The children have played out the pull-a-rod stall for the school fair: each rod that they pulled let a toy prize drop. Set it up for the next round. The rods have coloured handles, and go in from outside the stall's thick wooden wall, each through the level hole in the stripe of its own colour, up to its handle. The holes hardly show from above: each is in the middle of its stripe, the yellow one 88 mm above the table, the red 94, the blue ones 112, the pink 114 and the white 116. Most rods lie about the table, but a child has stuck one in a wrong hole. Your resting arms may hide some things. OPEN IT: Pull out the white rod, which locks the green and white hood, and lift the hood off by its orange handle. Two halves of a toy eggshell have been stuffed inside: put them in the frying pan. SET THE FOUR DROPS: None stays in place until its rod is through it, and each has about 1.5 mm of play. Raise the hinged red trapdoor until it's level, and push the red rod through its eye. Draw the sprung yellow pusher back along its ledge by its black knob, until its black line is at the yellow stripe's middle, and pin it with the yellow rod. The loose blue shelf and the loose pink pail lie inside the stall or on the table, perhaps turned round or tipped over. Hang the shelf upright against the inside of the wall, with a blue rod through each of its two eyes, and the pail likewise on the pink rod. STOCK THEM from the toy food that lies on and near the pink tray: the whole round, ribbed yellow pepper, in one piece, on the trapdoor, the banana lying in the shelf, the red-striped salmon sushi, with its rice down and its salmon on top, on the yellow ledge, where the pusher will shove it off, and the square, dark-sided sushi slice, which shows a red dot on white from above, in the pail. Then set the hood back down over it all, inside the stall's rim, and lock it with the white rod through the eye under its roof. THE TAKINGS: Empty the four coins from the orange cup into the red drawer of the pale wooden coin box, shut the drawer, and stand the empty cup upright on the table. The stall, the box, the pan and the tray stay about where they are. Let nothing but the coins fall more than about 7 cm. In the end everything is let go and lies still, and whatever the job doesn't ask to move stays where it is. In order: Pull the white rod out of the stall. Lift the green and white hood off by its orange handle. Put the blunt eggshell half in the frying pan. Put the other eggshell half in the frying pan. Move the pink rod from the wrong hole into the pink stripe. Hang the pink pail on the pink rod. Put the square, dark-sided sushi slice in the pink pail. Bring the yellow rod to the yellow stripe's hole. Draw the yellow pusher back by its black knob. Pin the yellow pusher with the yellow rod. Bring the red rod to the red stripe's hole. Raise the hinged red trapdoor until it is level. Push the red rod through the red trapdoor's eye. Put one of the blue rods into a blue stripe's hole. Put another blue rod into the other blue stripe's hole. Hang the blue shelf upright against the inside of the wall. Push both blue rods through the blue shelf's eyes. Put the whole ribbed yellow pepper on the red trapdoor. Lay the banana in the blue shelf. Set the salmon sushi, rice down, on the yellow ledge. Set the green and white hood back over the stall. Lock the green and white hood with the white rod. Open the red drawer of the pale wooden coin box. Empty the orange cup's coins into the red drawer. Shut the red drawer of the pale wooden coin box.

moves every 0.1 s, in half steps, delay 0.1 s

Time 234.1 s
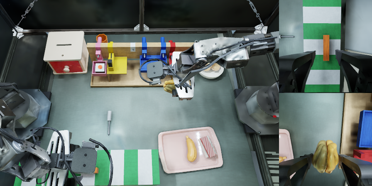C564 R533655331486598510506511401049 L466645263533594500498500600038

R527486600529400481500
R532486595527402477500
R533488593523402474500
R537488588522400470500
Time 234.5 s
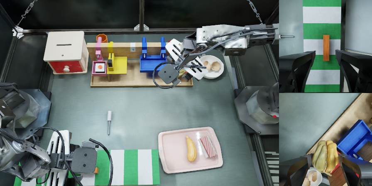C564 R538654348490598519569520430049 L466645263533594500498500600038

R539488588519402469500
R537506573514420472500
R531522559510436474500
R517540534506466484500
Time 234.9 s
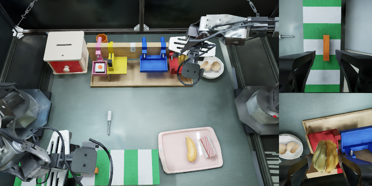C564 R546655364497597525599505492049 L466645263533594500498500600038

R507554516504488494500
R501556506
R500548504
R497540497499498498500
